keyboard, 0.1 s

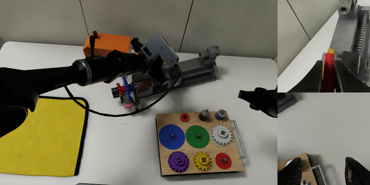R 333 501 271, 15 82 55, 95 3 -30, 43. L 76 525 437, 63 52 57, 55 22 -81, 11. Camera 708, 0 86 51, 100 0 0

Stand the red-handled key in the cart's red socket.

L> a2 r1 w2 k1 e2 l1 x11
